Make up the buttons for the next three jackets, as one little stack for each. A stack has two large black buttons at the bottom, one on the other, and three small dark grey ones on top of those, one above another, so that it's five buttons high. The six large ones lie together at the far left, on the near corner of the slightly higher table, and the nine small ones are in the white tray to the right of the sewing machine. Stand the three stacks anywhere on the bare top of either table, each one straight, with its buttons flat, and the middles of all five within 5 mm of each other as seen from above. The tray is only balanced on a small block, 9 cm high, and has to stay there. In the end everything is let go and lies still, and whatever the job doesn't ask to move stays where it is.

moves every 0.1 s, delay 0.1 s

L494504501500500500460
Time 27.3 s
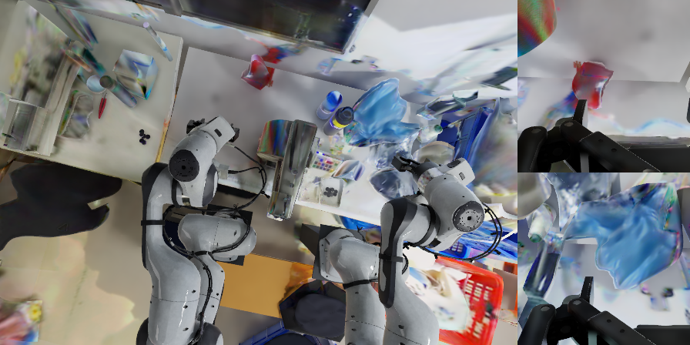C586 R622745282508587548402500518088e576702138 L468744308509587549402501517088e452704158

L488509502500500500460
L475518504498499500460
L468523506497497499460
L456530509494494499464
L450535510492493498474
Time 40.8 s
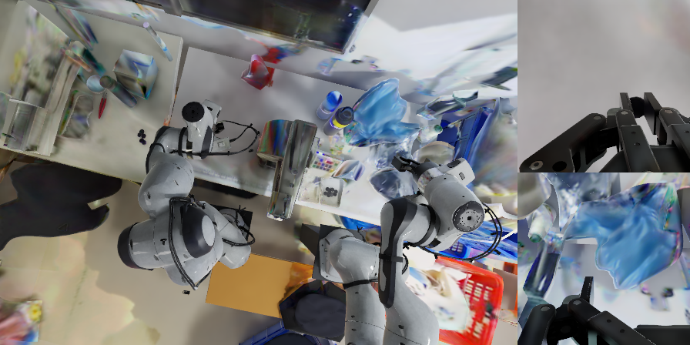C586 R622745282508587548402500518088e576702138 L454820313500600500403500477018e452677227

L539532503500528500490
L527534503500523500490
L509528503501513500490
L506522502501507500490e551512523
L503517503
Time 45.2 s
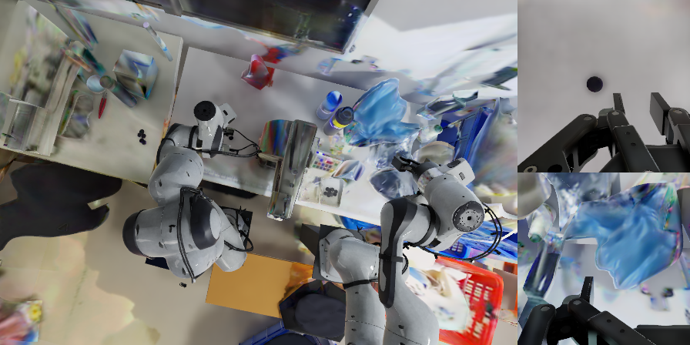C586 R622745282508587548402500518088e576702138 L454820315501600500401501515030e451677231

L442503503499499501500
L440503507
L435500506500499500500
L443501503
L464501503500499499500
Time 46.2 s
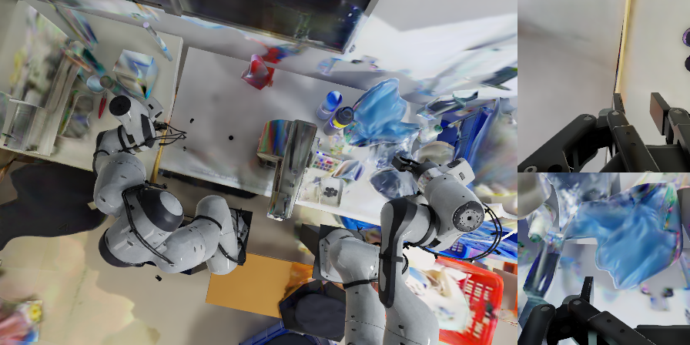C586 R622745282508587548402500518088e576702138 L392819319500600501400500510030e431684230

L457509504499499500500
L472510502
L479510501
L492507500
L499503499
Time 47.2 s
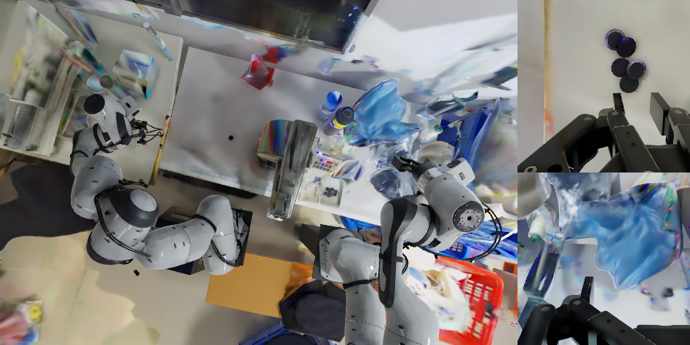C586 R622745282508587548402500518088e576702138 L374823321500600501400500509030e417693230

hold
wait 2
L501507500500503500500
L501513500500505500500
L501517500500506500500
L500516500500506500500
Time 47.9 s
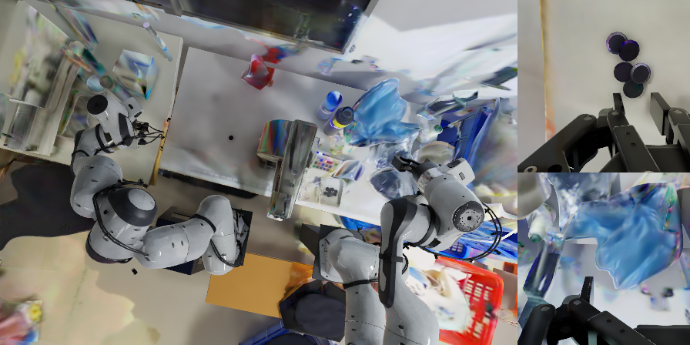C586 R622745282508587548402500518088e576702138 L375826320500600500401500513030e415695231

L499511501500503500500
L499509502
L499506501
L499504500
L499502500
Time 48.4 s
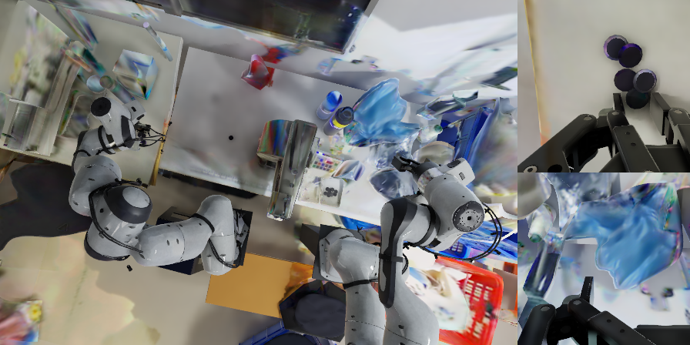C586 R622745282508587548402500518088e576702138 L375832320500600500401500517030e412698232

hold
hold
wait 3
L500501500500500500471
L500501500500500500471
L501500500500500500474
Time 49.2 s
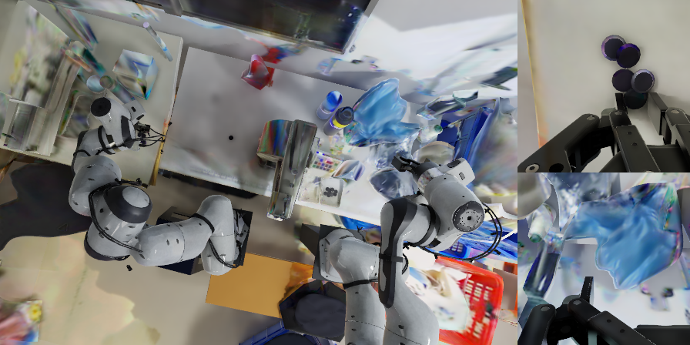C586 R622745282508587548402500518088e576702138 L374832320500600500401500517022e412698232

L504499500500500499483
L504493500500500499483
L503487500500500499483
L500473499
L499464498
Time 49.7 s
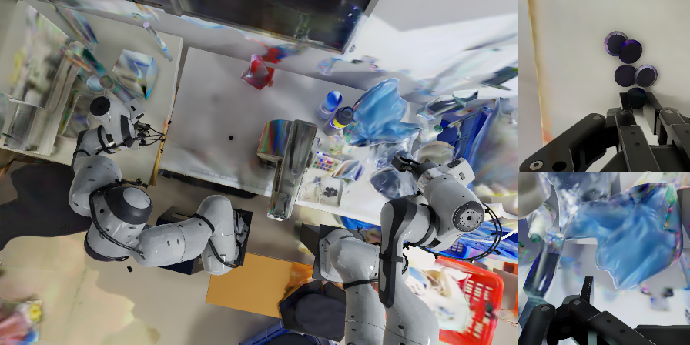C586 R622745282508587548402500518088e576702138 L375829321501600500401501517019e413697231

L501461498
L501463498
L501472498
L500479498
L501490499
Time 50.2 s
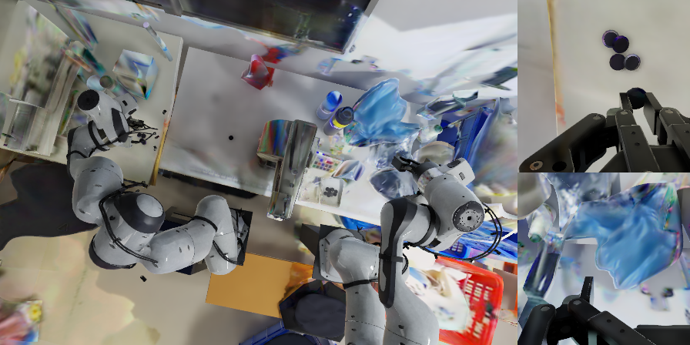C586 R622745282508587548402500518088e576702138 L374813321500600500401500517019e421690228

L500495499
L500498499
hold
hold
hold
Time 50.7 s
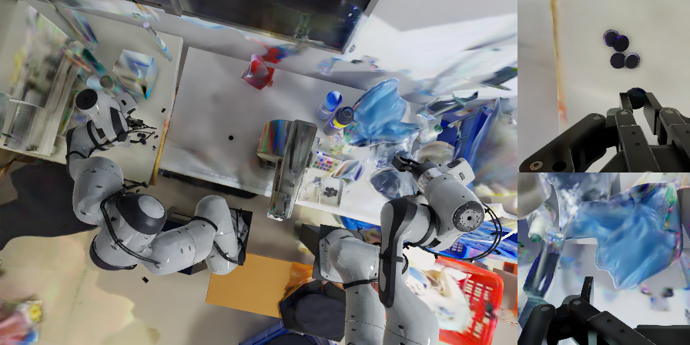C586 R622745282508587548402500518088e576702138 L374811321501600500401501517019e422689227

hold
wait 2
L508501500
L515501500
L528502499
L535503499
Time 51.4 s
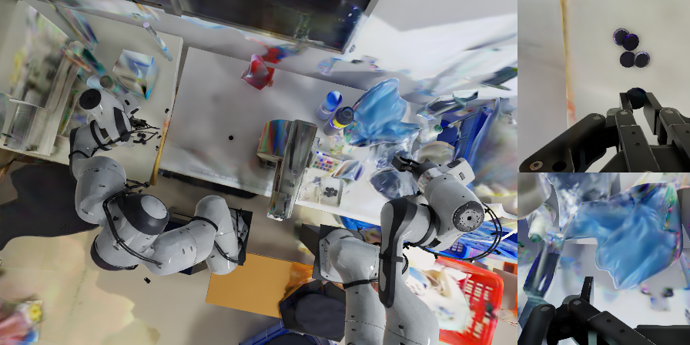C586 R622745282508587548402500518088e576702138 L379812320501600500402501517019e425687228

L549505498
L556505498
L560505497
L559504498
L559504499
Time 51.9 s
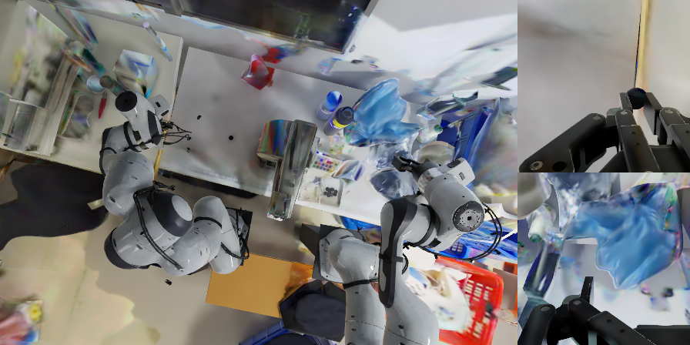C586 R622745282508587548402500518088e576702138 L406814319501600500402501517019e438681229

L558505498e515494494
L558505498e503498490
L559504499
L559506499
L559508500
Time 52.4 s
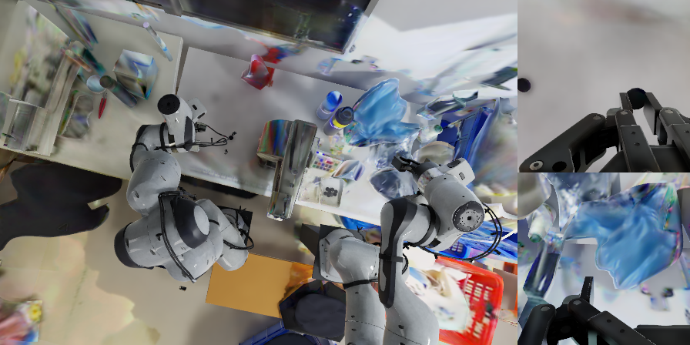C586 R622745282508587548402500518088e576702138 L437817318501600499402501517019e447678228

L558512501
L557515501
L547519501
L538519501
L523514502
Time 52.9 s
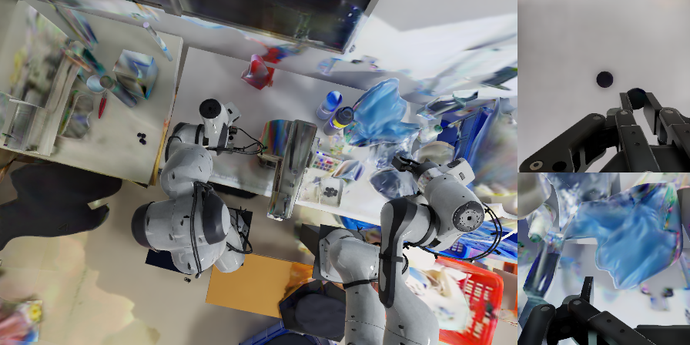C586 R622745282508587548402500518088e576702138 L465825317500600499401500517019e458677235

L517510502
L507504503
L503500503
L501498503
L501498502
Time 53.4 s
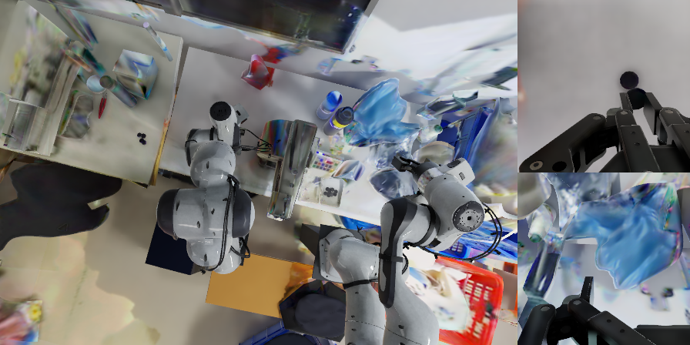C586 R622745282508587548402500518088e576702138 L471829317500600500401500517019e471678240

L500499502
L501499502
L501499502
hold
hold
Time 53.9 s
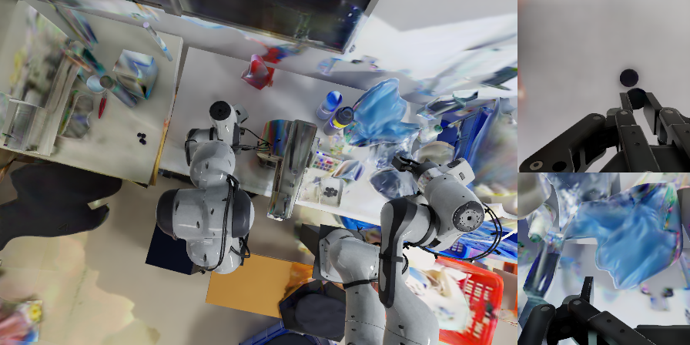C586 R622745282508587548402500518088e576702138 L471829317500600500401500517019e471678240

hold
L500503499
L500507498
L499516497
L499522497
L499519498
L500512501
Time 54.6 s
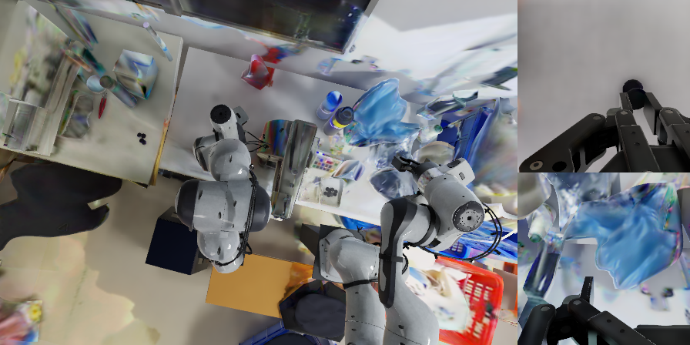C586 R622745282508587548402500518088e576702138 L471835316500600500401500517019e481680245

L499507502
L498509500
L499509500
L500506501
L498503501
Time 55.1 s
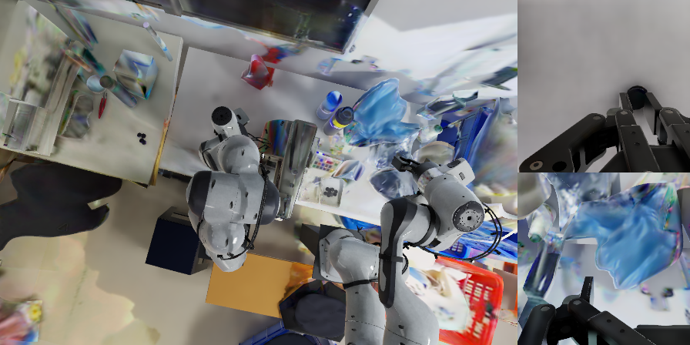C586 R622745282508587548402500518088e576702138 L471839316500600500401500517019e486683249

L499502501
L499502500
L499502500
L498501500
hold
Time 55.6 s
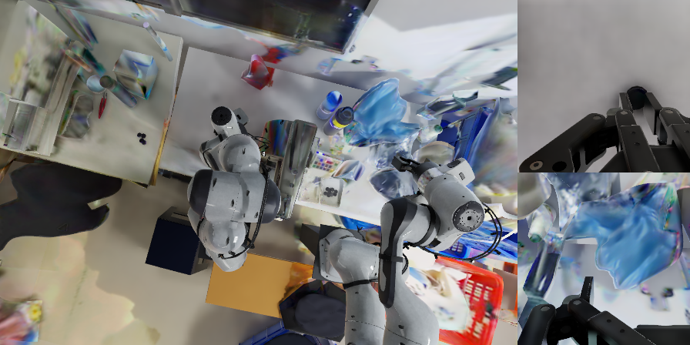C586 R622745282508587548402500518088e576702138 L471839316501600500401501517019e487683249

hold
hold
L500501500500500500514
L500500500500500500512
L500500500500500500512
hold
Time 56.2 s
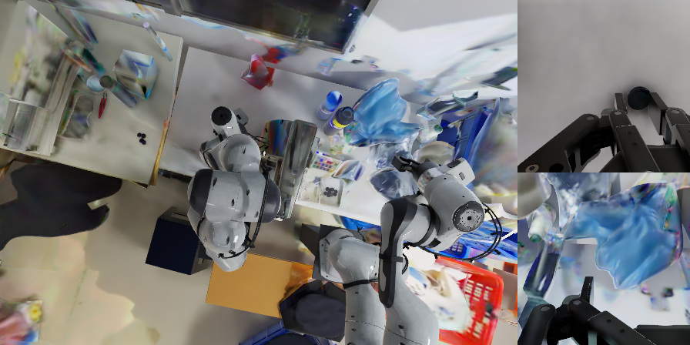C586 R622745282508587548402500518088e576702138 L471840316500600500401500517029e486683250

L500496500
L500493500
L501486499
L501482498
L496472498500494500500
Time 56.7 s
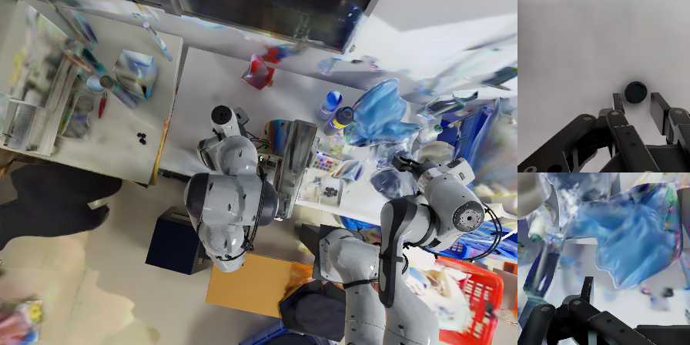C586 R622745282508587548402500518088e576702138 L470836317500600500402500517031e482682246

L492466498499489500500
L473464496499482499500e393492458
L452462496499475499500e400499451
L431467498500470501500e427502454
L426476499501471501500e459503465
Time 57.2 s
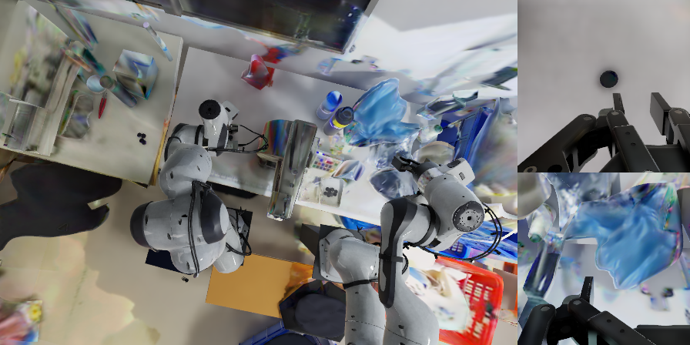C586 R622745282508587548402500518088e576702138 L459822316501600499400501491031e455677234

L437493498500476501500
L449503500499478501500
L443501502500478501500
L440500500500477500500
L453502499500482499500
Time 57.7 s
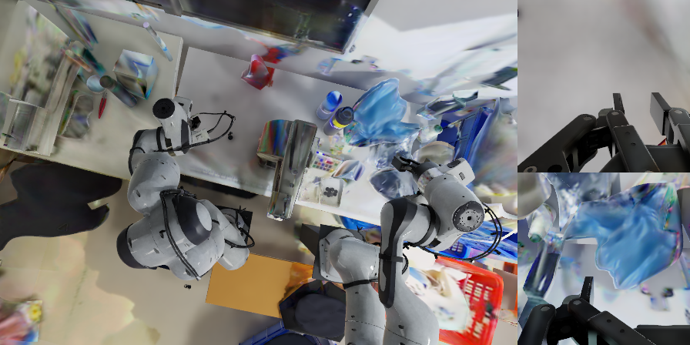C586 R622745282508587548402500518088e576702138 L425818316500600500415500447031e448678229

L468501502500488500500
L468499503500486501500e486504505
L472501499500488500500
L459505497500486498500
L451505499500480498500
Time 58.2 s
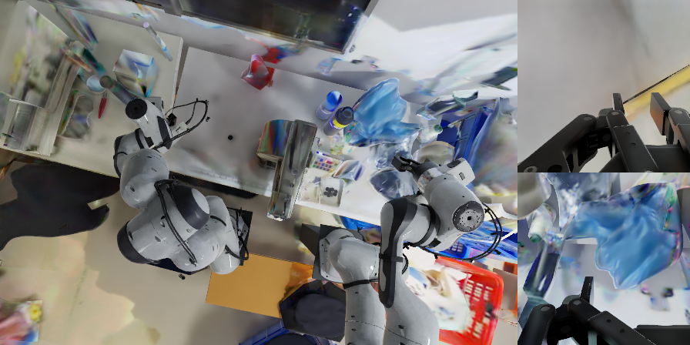C586 R622745282508587548402500518088e576702138 L405818316500600501432500426031e445679233

L439504501499477500500
L441507501499477499500
L452510501499483500500
L461510501499489500500
L474508500499495500500
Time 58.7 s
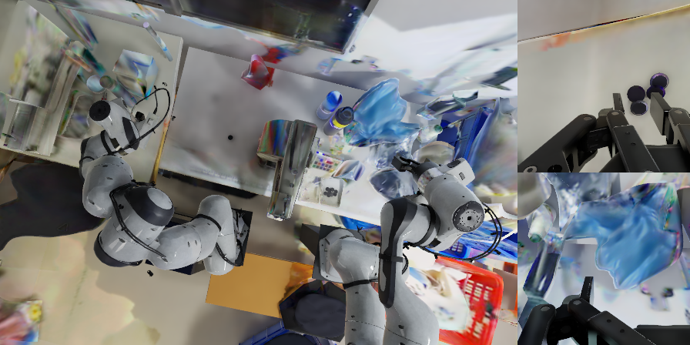C586 R622745282508587548402500518088e576702138 L377821316500600501463501407031e426687231

L482508499
L493505500e489507498
L499503500e493504498
L502502500
L502502499
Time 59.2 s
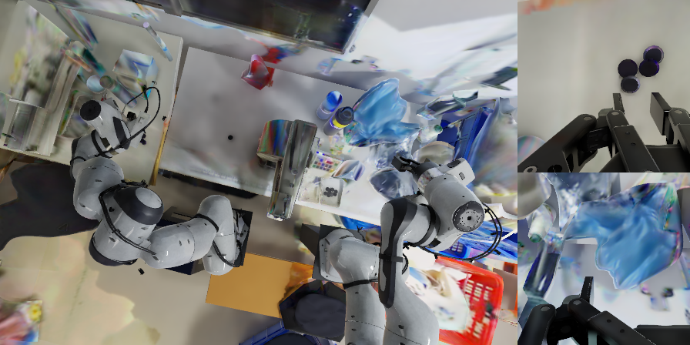C586 R622745282508587548402500518088e576702138 L370822316500600500466500406031e420691231

L502503499
L502503499
L501502500
hold
hold
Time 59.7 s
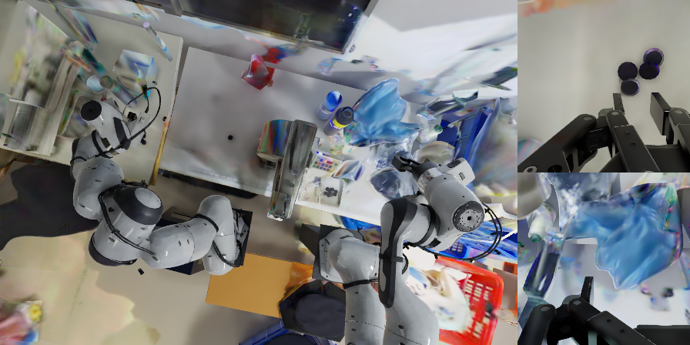C586 R622745282508587548402500518088e576702138 L371823316500600500466500406031e419691231

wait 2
L500506500
L500512500
L499517501
L499517502
L499513501
L499510500
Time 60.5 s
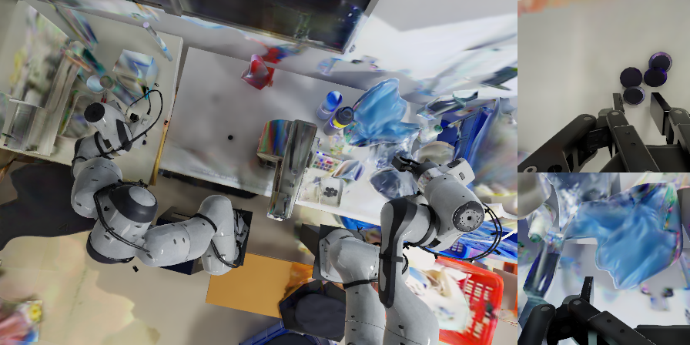C586 R622745282508587548402500518088e576702138 L371829316500600500466500406031e416694232

L499506500
L499504501
L499503501
L499502501
hold
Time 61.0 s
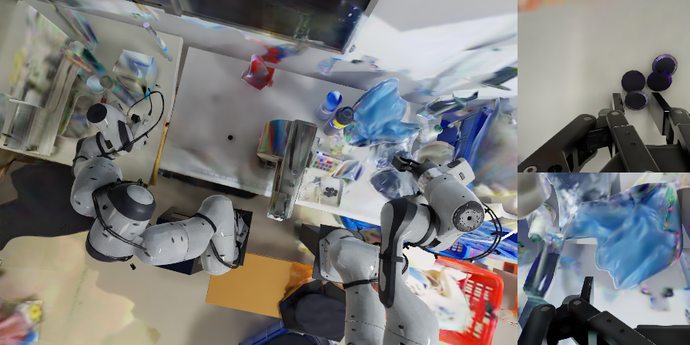C586 R622745282508587548402500518088e576702138 L371832316500600500466500406031e415695232

hold
hold
hold
hold
hold
L500501499500500500470
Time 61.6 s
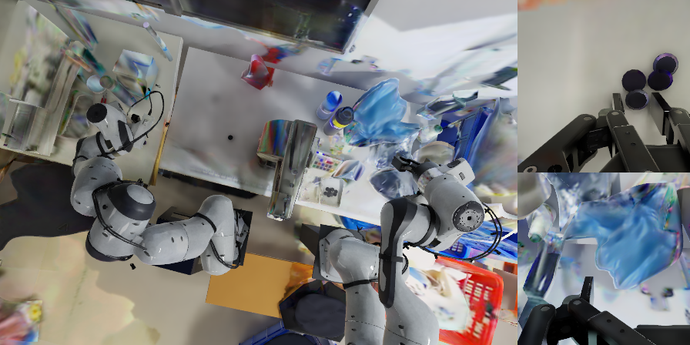C586 R622745282508587548402500518088e576702138 L371832316500600500466500406031e415695232

L500501499500500500470
L501500499500500500474
L501499500500500500482
L501492500500500500482
L501486500500500499482
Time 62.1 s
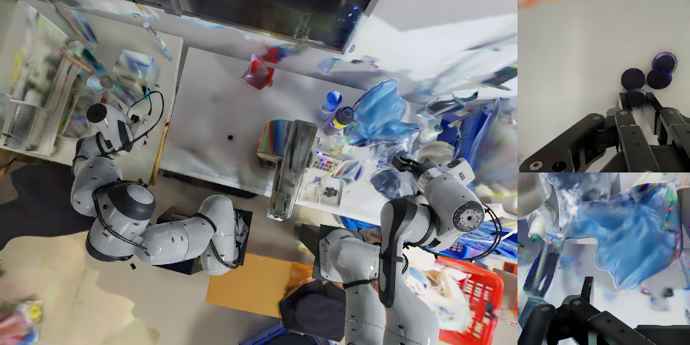C586 R622745282508587548402500518088e576702138 L371832316500600500466500406019e415695232

L501473499
L501465498
L501462498
L503464498
L502473498
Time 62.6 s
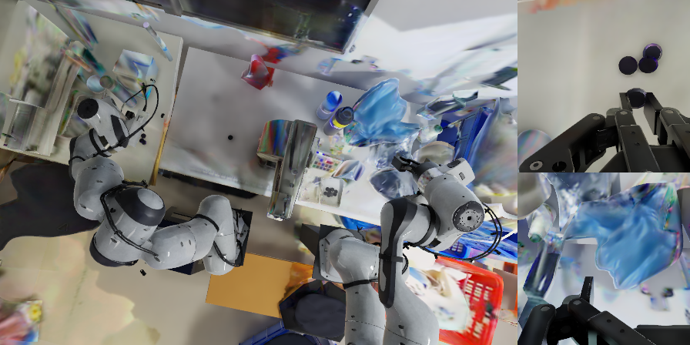C586 R622745282508587548402500518088e576702138 L370818316500600500466500406019e422689230

L502480498
L502491499
L501496499
L501498499
L501498499
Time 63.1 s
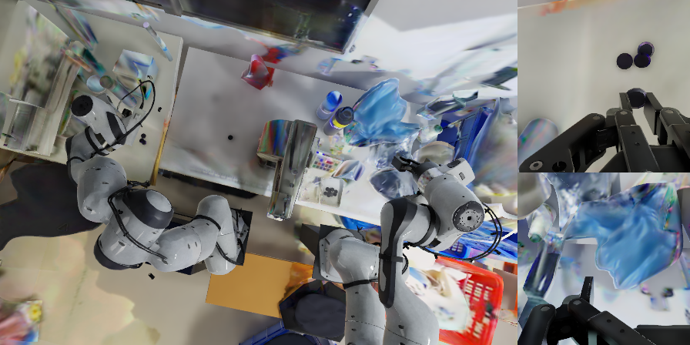C586 R622745282508587548402500518088e576702138 L371812316500600500466500406019e426686229

L501498499
hold
hold
hold
hold
hold
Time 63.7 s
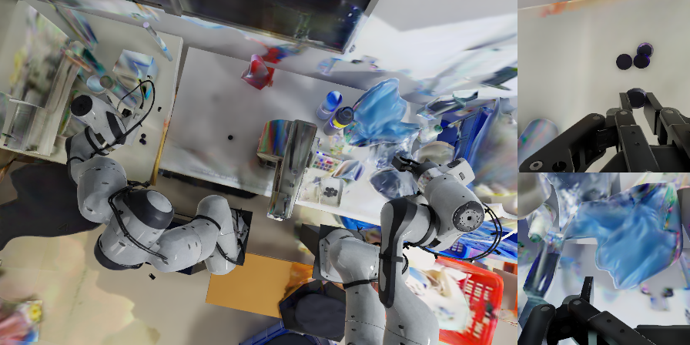C586 R622745282508587548402500518088e576702138 L371811316501600500466500406019e427686229

hold
L507501501
L514501503
L528502506500504501490
L536503508500508501490
L550505509500516500490
L556505511501521500490
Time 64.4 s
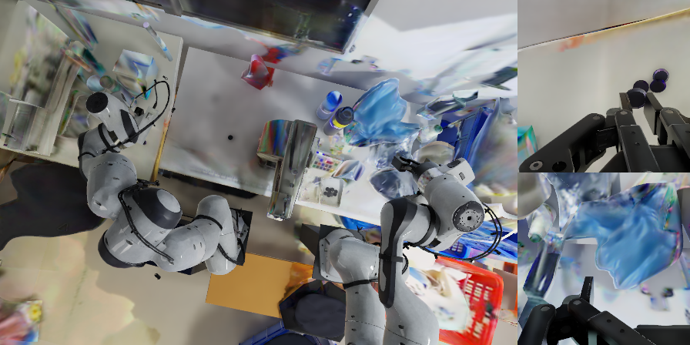C586 R622745282508587548402500518088e576702138 L384812319500600499456500410019e432684231

L560504512501522500490
L559504511500522501490
L559504512500522500490e511496501
L558505512501522500490e504499500
L558505513501523500490
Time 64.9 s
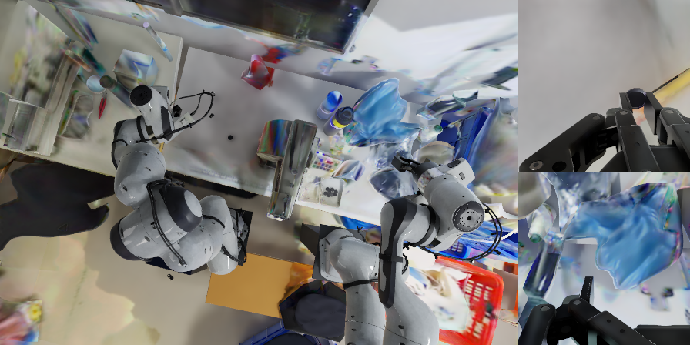C586 R622745282508587548402500518088e576702138 L416815325500600499423499436019e442680234

L558505513501523500490
L560505514501522500490
L559506514501522499490
L559510513500522499490
L558513514500523500490
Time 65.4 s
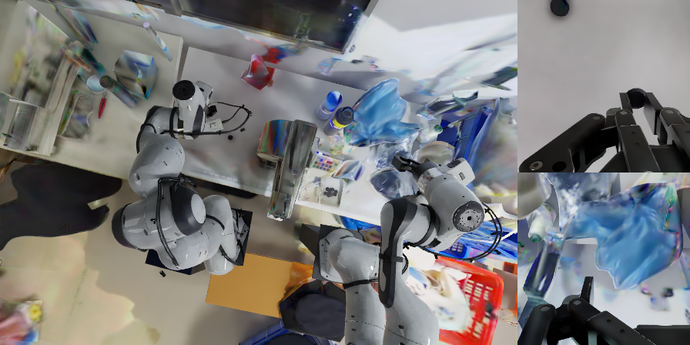C586 R622745282508587548402500518088e576702138 L447818331500600500404500474019e443681238

L555521514500523500490
L552527514500522500490
L536534510500518499490
L524535509501515500490
L508528506501508500490
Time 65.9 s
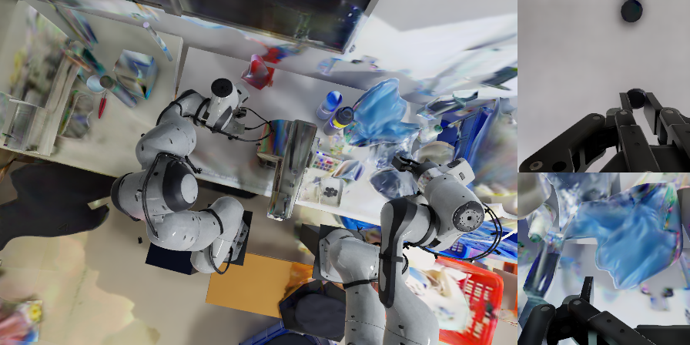C586 R622745282508587548402500518088e576702138 L472830335500600499401500513019e437689253

L505522504
L500513503
L500511502
L501508502
L501506502
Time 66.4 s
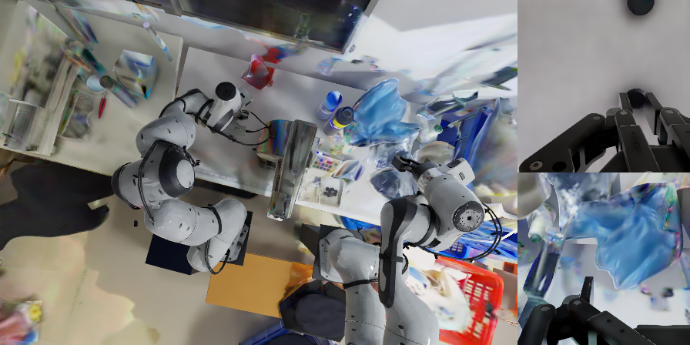C586 R622745282508587548402500518088e576702138 L474838336500600499401500517019e434694260

L501504502
L501503502
L501503502
L501502502
L501502501
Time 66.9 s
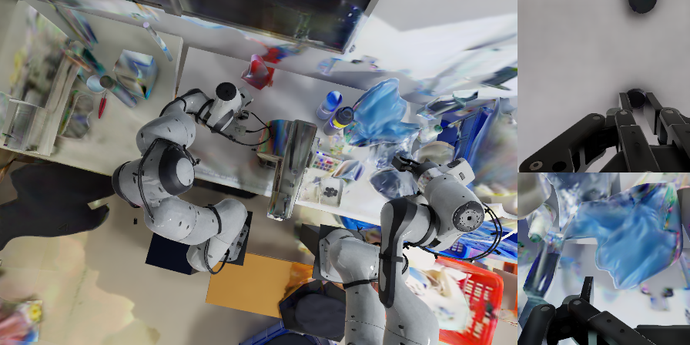C586 R622745282508587548402500518088e576702138 L474840336500600500401500517019e434695261

L501502501
L501502501
hold
hold
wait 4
L500500500500500500514
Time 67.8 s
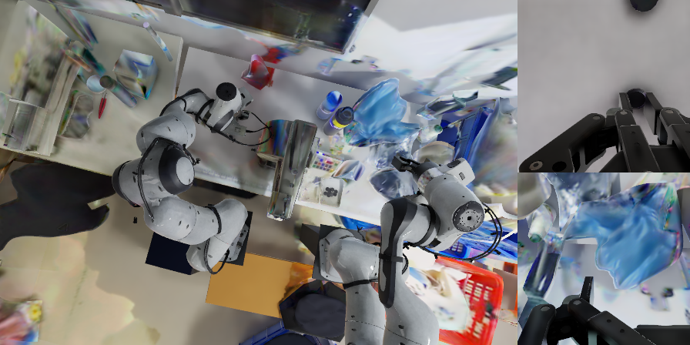C586 R622745282508587548402500518088e576702138 L474840337500600500401500517019e434695262

L500500500500500500511
L500500500500500500511
hold
hold
hold
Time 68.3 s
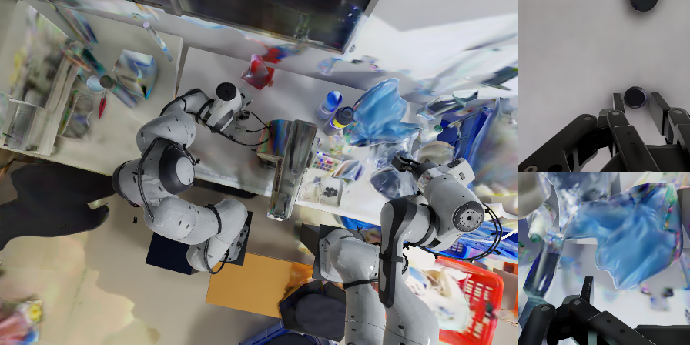C586 R622745282508587548402500518088e576702138 L474840337500600500401500517030e434695261

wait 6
L500499500
L500496500
L500492500
L500486499
L499482498
L495472496
L490464495500499500500
L470462491500498500500
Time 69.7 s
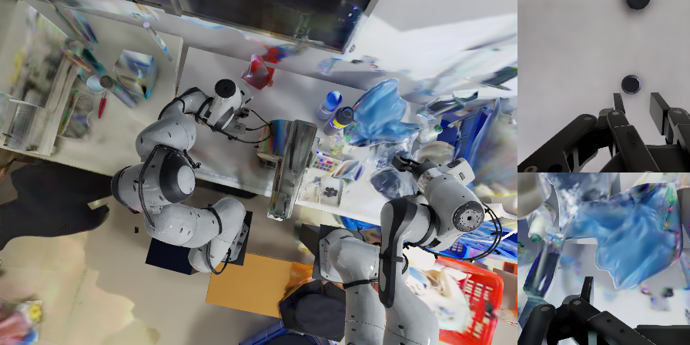C586 R622745282508587548402500518088e576702138 L473831337500600500401500517030e435691255

L456466486499497500500
L444479484499497499500
L443488484499498499500
L444496483499498500500e484500475
L443498484500498500500e483502477
